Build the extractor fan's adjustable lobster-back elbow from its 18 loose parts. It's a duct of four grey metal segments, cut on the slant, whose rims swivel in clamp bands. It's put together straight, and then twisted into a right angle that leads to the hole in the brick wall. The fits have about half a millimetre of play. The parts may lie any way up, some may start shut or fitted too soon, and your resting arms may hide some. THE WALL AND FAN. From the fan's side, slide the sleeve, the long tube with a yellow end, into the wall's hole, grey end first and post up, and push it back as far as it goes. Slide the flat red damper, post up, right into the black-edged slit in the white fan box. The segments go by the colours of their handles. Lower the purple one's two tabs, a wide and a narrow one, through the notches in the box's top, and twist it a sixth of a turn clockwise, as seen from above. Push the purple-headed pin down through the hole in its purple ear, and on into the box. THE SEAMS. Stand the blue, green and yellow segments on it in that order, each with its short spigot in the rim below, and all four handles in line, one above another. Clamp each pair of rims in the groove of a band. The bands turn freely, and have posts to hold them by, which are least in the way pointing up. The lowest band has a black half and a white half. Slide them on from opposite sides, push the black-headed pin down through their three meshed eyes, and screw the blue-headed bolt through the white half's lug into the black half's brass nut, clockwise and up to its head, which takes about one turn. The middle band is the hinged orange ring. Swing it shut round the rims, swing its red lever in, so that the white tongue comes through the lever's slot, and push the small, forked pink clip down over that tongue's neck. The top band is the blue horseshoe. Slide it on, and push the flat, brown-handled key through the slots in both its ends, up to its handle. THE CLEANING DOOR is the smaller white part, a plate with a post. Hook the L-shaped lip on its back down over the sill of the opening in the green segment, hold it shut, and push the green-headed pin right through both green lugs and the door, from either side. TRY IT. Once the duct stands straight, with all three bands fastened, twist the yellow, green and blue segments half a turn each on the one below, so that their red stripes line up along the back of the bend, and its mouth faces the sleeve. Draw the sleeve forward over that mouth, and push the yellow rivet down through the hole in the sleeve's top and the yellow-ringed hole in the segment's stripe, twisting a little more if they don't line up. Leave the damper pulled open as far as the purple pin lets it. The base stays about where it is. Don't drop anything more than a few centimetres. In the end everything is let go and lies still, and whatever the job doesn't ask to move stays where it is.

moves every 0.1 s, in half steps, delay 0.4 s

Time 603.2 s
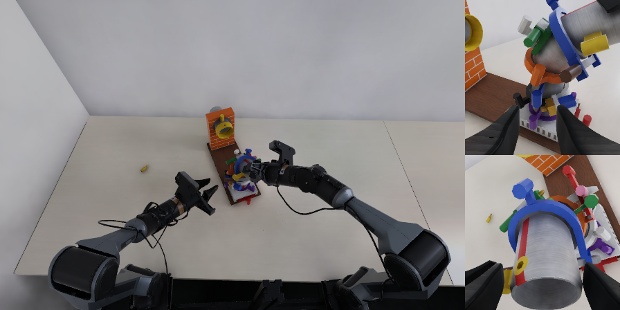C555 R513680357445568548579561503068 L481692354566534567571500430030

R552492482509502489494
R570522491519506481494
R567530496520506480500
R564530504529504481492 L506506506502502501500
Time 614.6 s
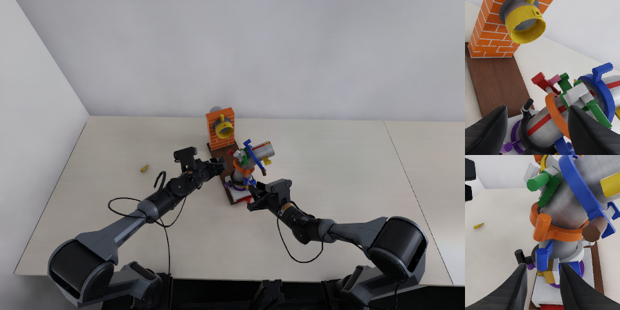C555 R513697355444533576583530547027 L484682370545553572582444490054

R498510499 L462506570478486483506
R498508499 L472506580479488484506
R498504499 L478506586479490484500
L479510587481492485505
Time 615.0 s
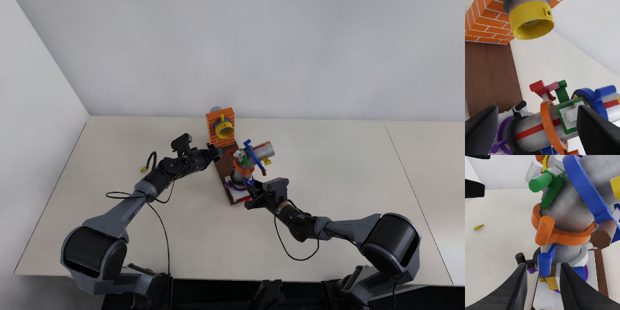C555 R512697355444532576583530548027 L482681379551558563573432504065

L481516581482492488505
L482518572483494489500
L479518562487492491500
L473514545490492493500
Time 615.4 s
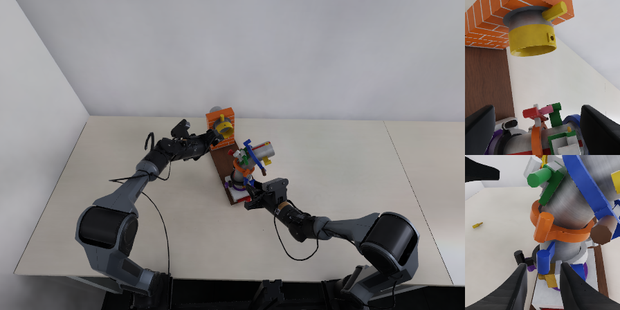C555 R512698355444533576583530547027 L483681392557560556567426511073

L472516539492490495500
L471516538492490495500
L469518537492490495500
L468518534492490495500
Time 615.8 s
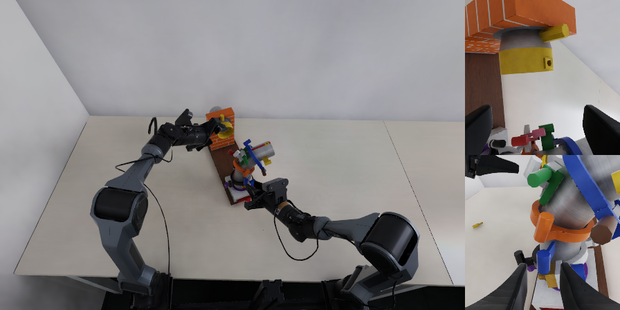C555 R512698355444533576583530548027 L485682399560561551564425515075

L467516533493492496500
L469516533493492496500
L468514531493490496500
L467514529493490496500
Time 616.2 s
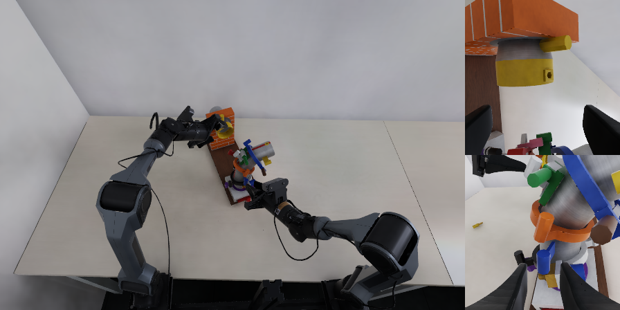C555 R512698355444533576583530548027 L486683403562562548563424517075

L466512523495490497500
L465510520497488498500
L465510518498488499500
L465508518498488499500
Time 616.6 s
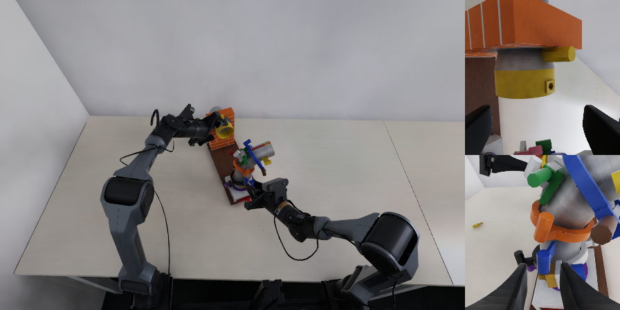C555 R512698355444533576583530548027 L486684405563562546562424518075

L467508517498490499500
L467508517498490499500
L472508513498490499500
L482504510498494499500
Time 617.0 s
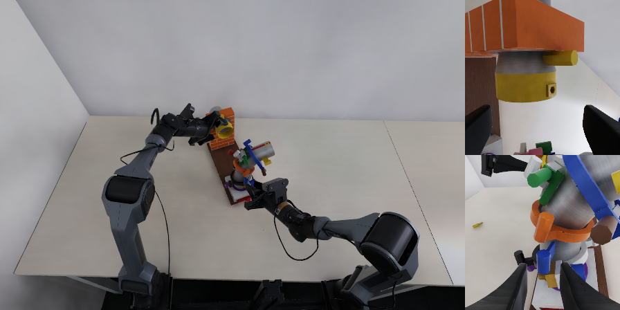C555 R512698355444533576583530548027 L486685406563562546562424518075

L491502506
L496502502
hold
hold
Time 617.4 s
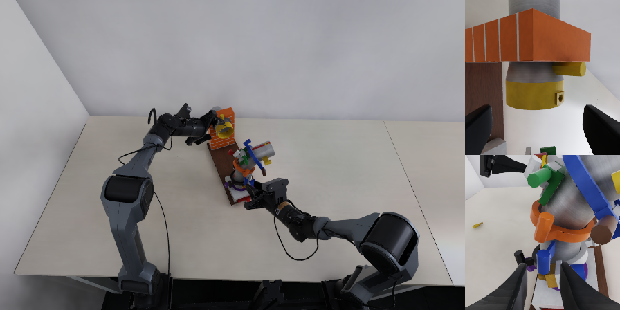C555 R512698355444533576583530548027 L482686407562563547561424521075

hold
R497502505
R493506510498498499500
R491506513
R494508513
R496508514498500496500
R495510516
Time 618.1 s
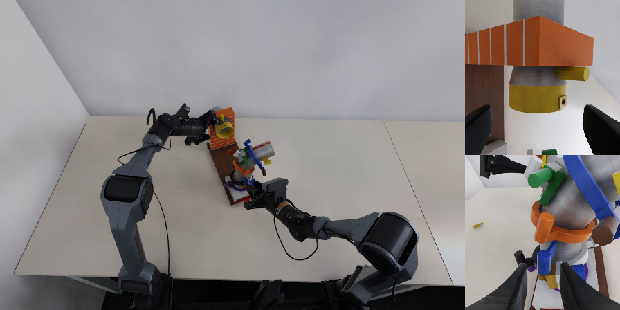C555 R511698356444533576582530548027 L482686408562563548561424522075

R495508516
R497508512
R499508513498500499493
R499508516498500499493
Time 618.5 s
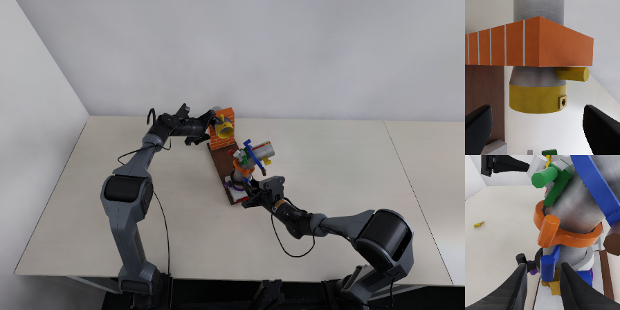C555 R509699358443534575582530549027 L482686408562563548561424522075

R500508514
R507506512
R514504511497500501500
R515502510
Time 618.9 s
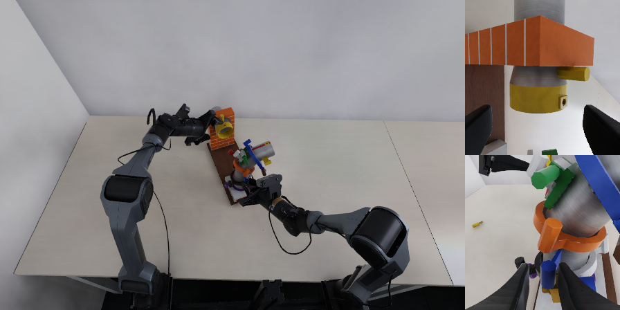C555 R508700360443534575582529549021 L482686408562563548561424522075

R517504511496498500500
R518502509496498500500
R518502509496498500500
R521504511494500498500
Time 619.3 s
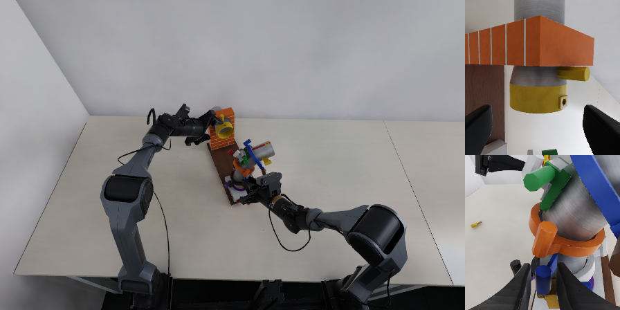C555 R509700361442534574582530549021 L482686408562563548561424522075

R526504515494500498500
R528504516494502498500
R531504518492502497500
R532506521492502497500
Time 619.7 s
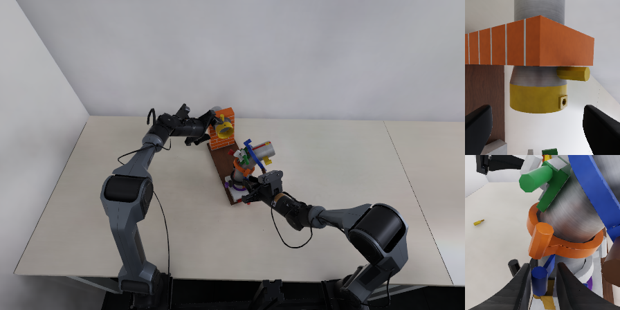C555 R509700362439535571579531553021 L482686408562563548561424522075

R534506522492504497500
R536506526492506497500
R538508529491506496500
R540508531491508496500
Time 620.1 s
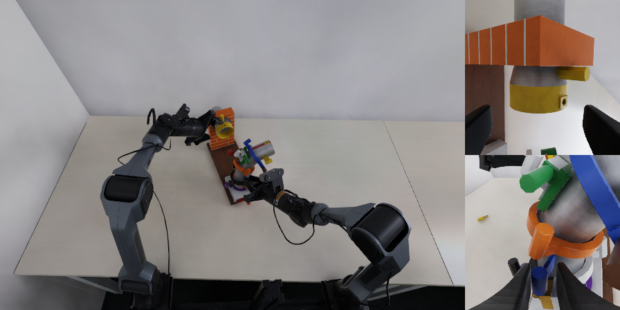C555 R510700362436537568577531556021 L482686408562563548561424522075

R540510533491508496500
R543510537491510496500
R544510538493510496500
R547512542493512496500
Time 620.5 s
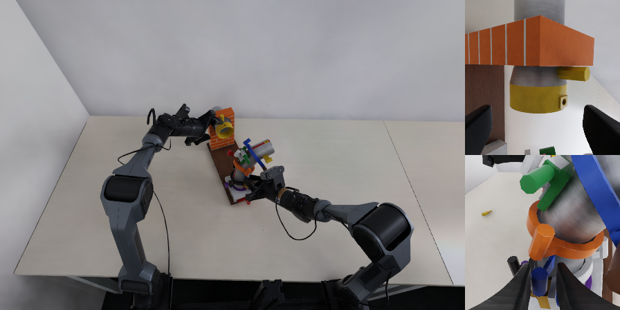C555 R510700363433539564575532558021 L482686408562563548561424522075

R548512548492512495500
R548512548492514495500
R550514552492514495500
R550518552492514495500
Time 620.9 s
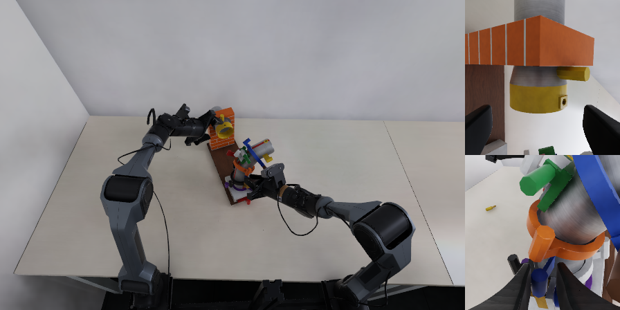C555 R510700363431540560572532562021 L482686408562563548561424522075

R546518547493514493500
R500500500500500500500
R500500500
hold
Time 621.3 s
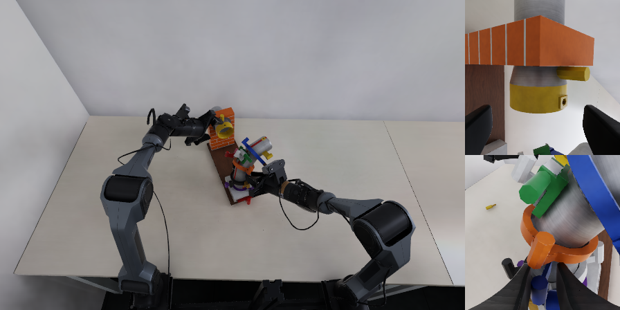C555 R512700366430542558571531563021 L482686408562563548561424522075

R503500502
hold
R503500495504506498500
R504500491508512495500
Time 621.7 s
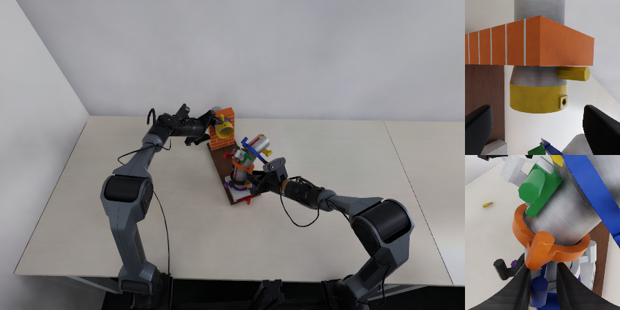C555 R513701367430543558571531563021 L482686408562563548561424522075

R508502488510514495500
R511502486512516493500
R515502488512516493500
R519500496508512495500
R519498503504508498500
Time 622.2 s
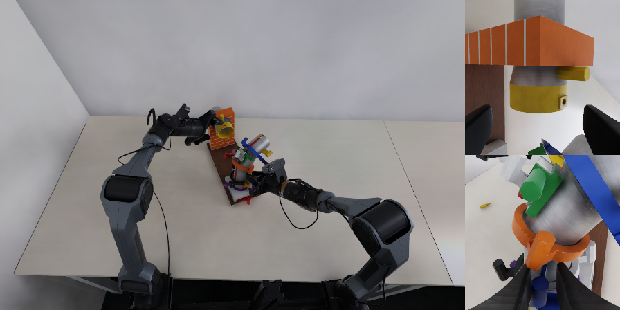C555 R512701366434542562575527561021 L482686408562563548561424522075

R516496505
R519496508
R522496510502502501500
R525498514
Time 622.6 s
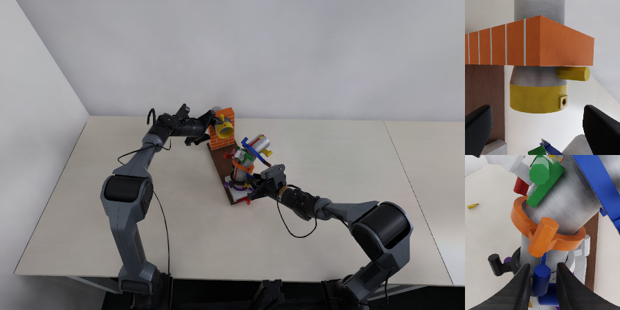C555 R513702365438542567578523558021 L482686408562563548561424522075

R527498517499502502500
R527500520
R528502523497504501500
R527504525498504499500
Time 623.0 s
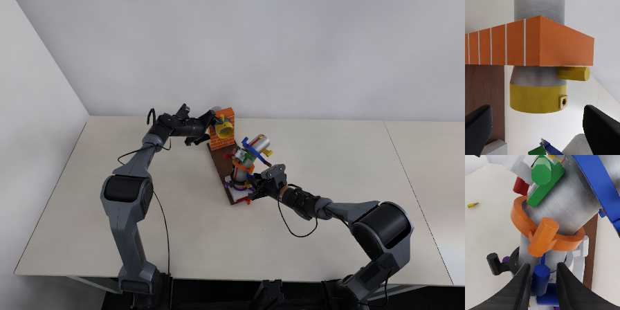C555 R514702365437541566577522560021 L482686408562563548561424522075

R528504527
R526504529498504499500
R524504530497502498500
R524506532
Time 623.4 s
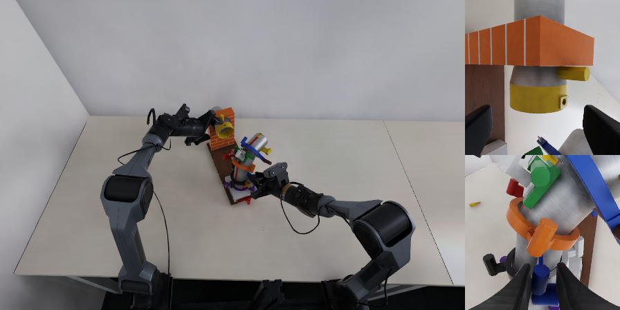C555 R515702367436541564576522561021 L482686408562563548561424522075

R526506534498504496500
R526508534498504496500
R526508534
R524510532498504499500
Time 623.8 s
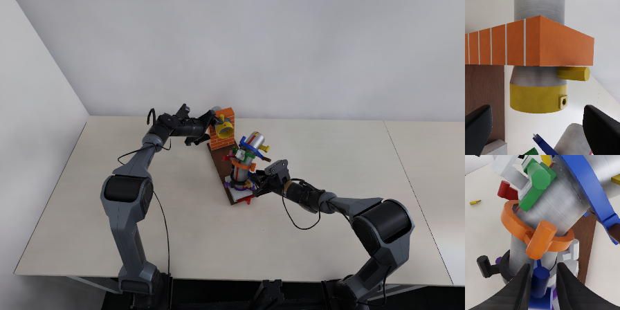C555 R516702369434542562574522564021 L482686408562563548561424522075

R524510532
R523510531500504500500
R523510531500504500500
R520510532500502500500
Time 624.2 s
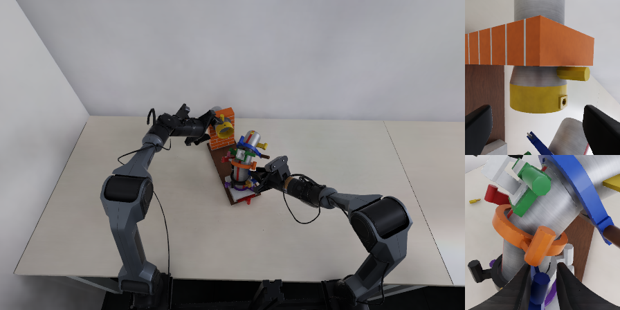C555 R517702372433542561572521566021 L482686408562563548561424522075

R520510532502502501500
R520512535
R521512537502506501500
R520514539502506501500
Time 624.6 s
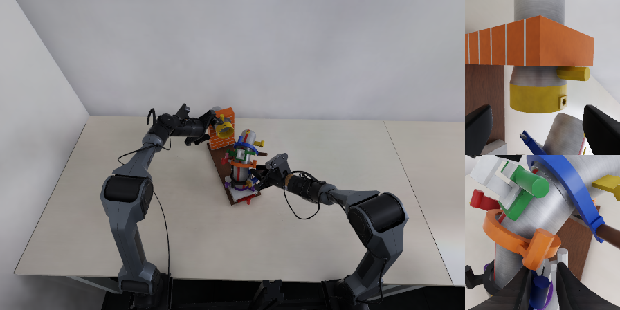C555 R516702374430540559569520569021 L482686408562563548561424522075

R522514540503506499500
R525514538501510498500
R529514536500512496500
R532514535499514494500
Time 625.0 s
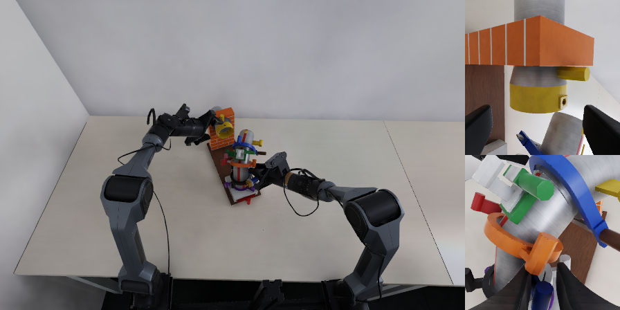C555 R515703375426537557566520572021 L482686408562563548561424522075

R532514535498514496500
R532514535498514496500
R532514535498516496500
R532514535498516496500
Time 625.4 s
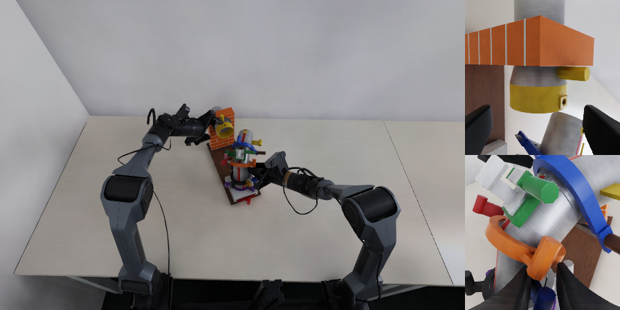C555 R514703376425535556564520574021 L482686408562563548561424522075

R531514532496516495500
R526510522496520495500
R523510512493524496500
R522508510493522496500
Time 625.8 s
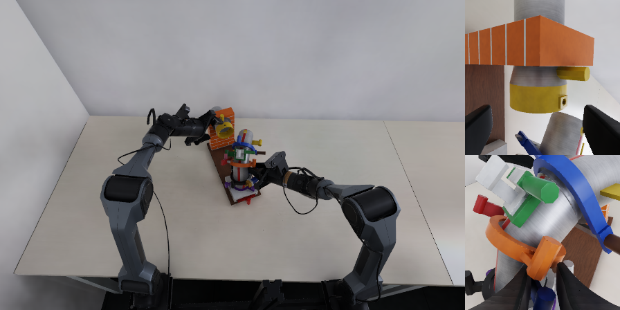C555 R514703376424535555564520574021 L482686408562563548561424522075

R524506504492528497500
R524508499491532496500
R523508498491528496500
R527508496491532496500
R530508491489538495500
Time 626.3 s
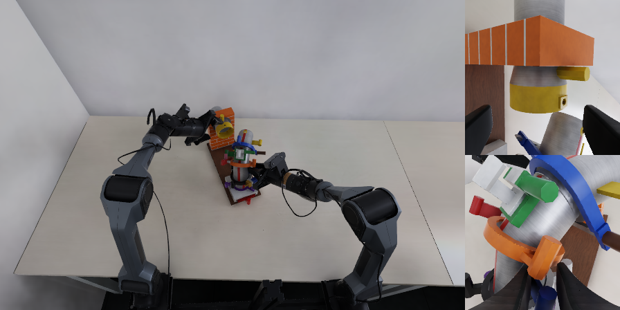C555 R514703375430537561570521568021 L482686408562563548561424522075

R529508492491534496500
R534510491489536495505
R537510491487540494505
R534510491489532495500
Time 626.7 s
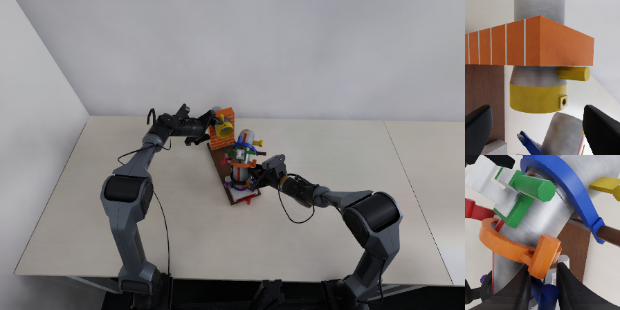C555 R514703375438539568578521558021 L482686408562563548561424522075

R526510493493520496500
R522510495495510497500
R519510496495506497500
R518510495495504497500
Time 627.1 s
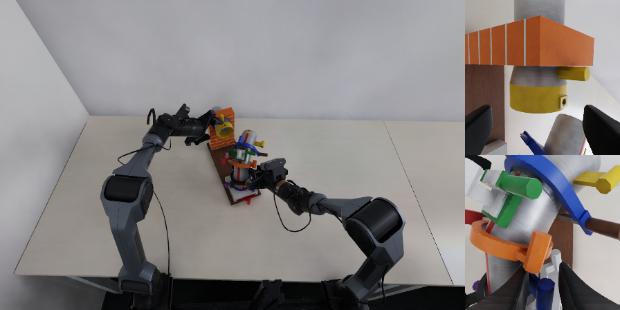C555 R517702374453543577588522542025 L482686408562563548561424522075

R517510496497504498500
R516508498
R513508499
R510506499
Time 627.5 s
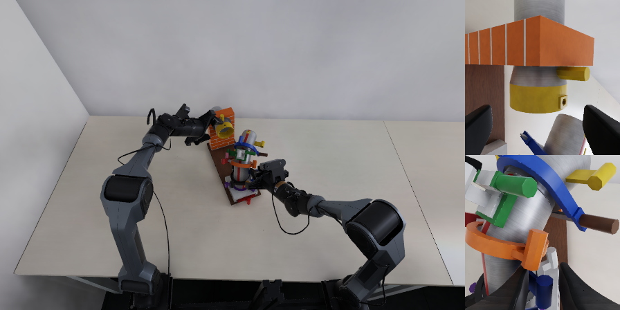C555 R517703373454544577589521540026 L482686408562563548561424522075

R509504501
R506504502
R506504502
R505504503
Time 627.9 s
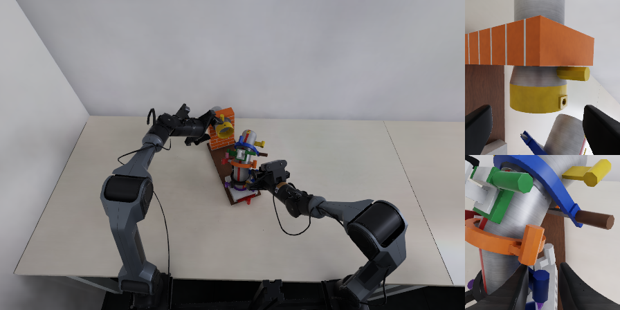C555 R518703373455545577589521540026 L482686408562563548561424522075

R505504503
R502502497498508499500
R500500493500512500500
R499500487500516500494
R495500485500518500494
R494498487500512500500
R494498491
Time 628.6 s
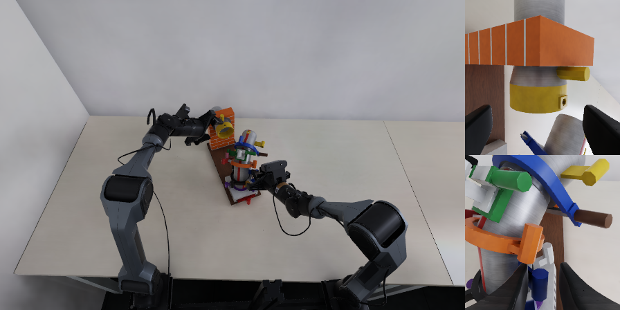C555 R519703372459545579591521536025 L482686408562563548561424522075

R492496495
R491496496
R491496496
R489496495
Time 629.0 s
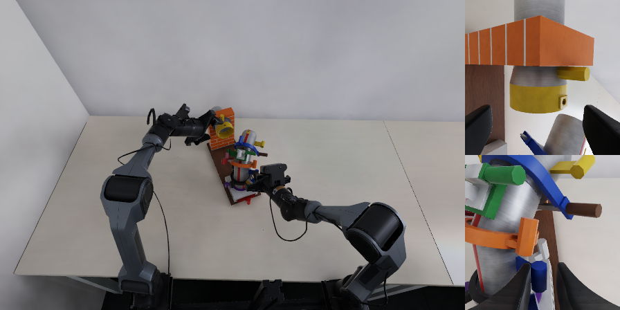C555 R519703371465546582594520529021 L482686408562563548561424522075

R491496496
R491496496
R492496497
R492496497
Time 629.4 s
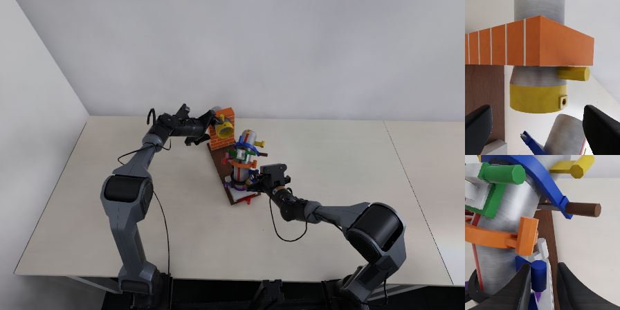C555 R519703371465546582594520529021 L482686408562563548561424522075

R494496498
R494496498
R494496501
R496496502
R497496501
R497496501
R497496501
R497496501
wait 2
R496496502
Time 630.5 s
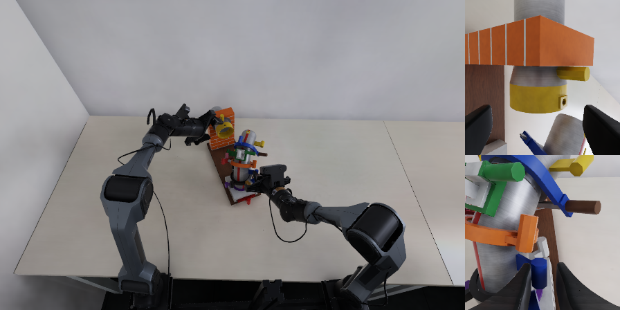C555 R519703370465545582594521529021 L482686408562563548561424522075

R493494503
R493494503502500501486
R494496501502498501486
R498496503500500500495
R498496503500500500495
R496496502500500500495
R498498503
R498498503
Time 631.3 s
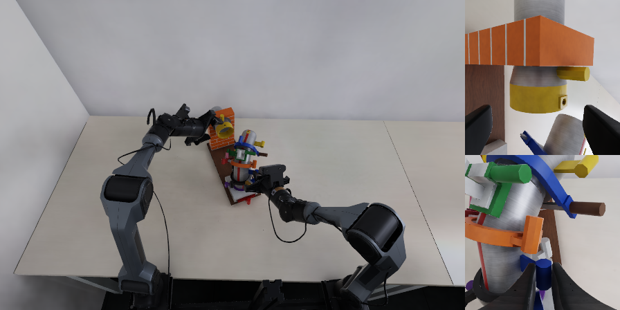C555 R518703370464545582593521529013 L482686408562563548561424522075

R498496503
hold
hold
hold
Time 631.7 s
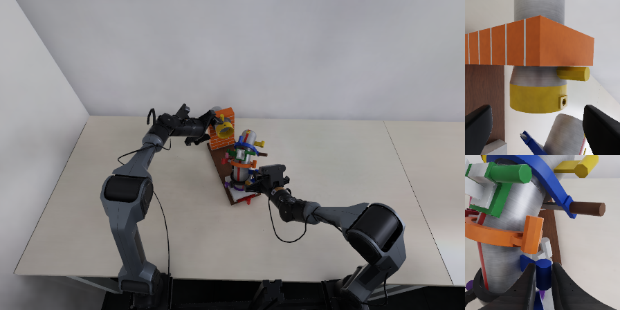C555 R518703370465545582593520529013 L482686408562563548561424522075

R501498506501494503490
R505500510500490504490
R504500512498486506490
R505500515498484506490
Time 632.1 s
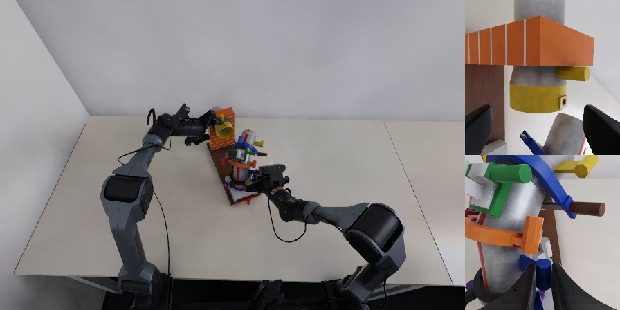C555 R518703370465545582593520529013 L482686408562563548561424522075

R505500515498484506490
R505500518500484507490
R505500518499482509490
R505500518499478509490
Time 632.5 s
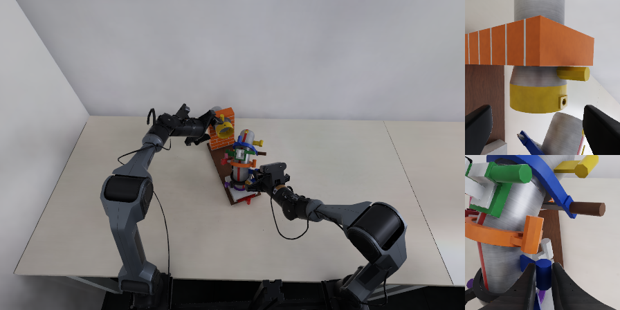C555 R518703372457546578590522537013 L482686408562563548561424522075

R504502519498478511490
R502502518498476511490
R502502518496476509490
R502502518496478509490
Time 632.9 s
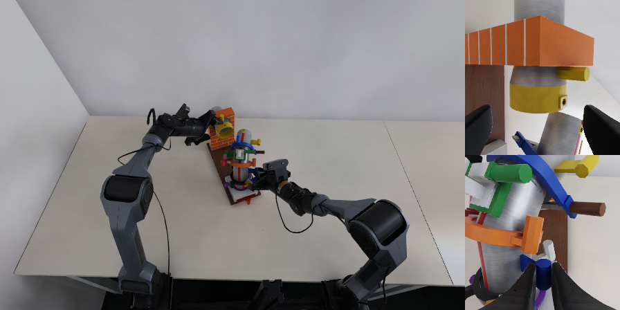C555 R519704373448545573585524546013 L482686408562563548561424522075

R501502517496478509490
R501504517496478509490
R501502517496478509490
R501502517496478509490
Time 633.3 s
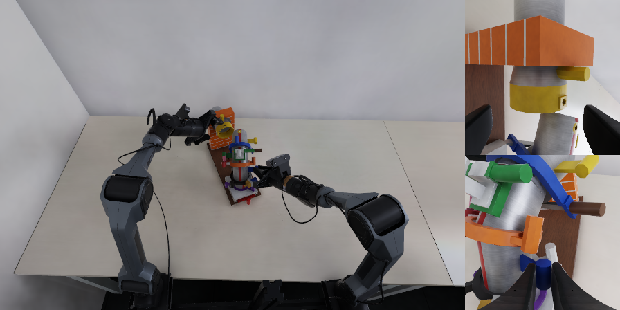C555 R519704375435544562576528559013 L482686408562563548561424522075

R501504517495478508490
R499504516495478508490
R499504516493478510490
R499504516493478510490
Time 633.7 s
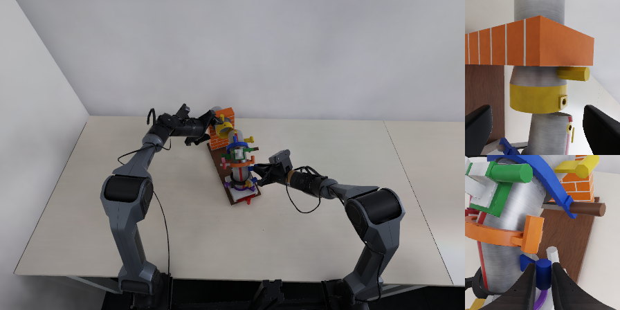C555 R518705377427542554567531567013 L482686408562563548561424522075

R500502512496486507490
R502500508495494504490
R503500507
R504500505495502504490
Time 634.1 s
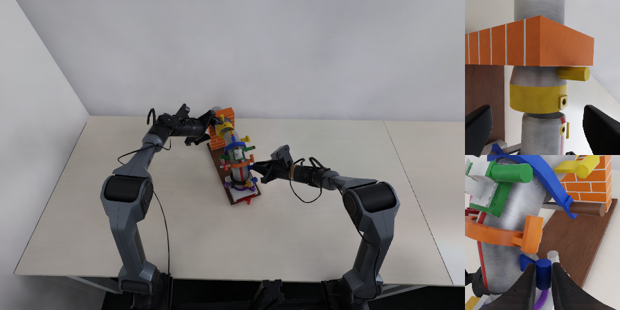C555 R518705379418540542555534576013 L482686408562563548561424522075

R504500505497504505490
R502500504497504505490
R502500504496504502490
R502500504
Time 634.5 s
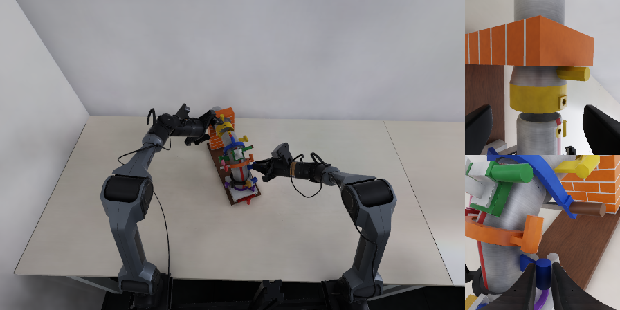C555 R517705380416539538552535578013 L482686408562563548561424522075

R502500504
R502500504
R502500504
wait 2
R502500504498502503490 L516514513503500499505
R501500506498500503490 L531526522503500499505
R501502506 L535532527
R501500506496498502490 L538532527
R498500506 L532524523
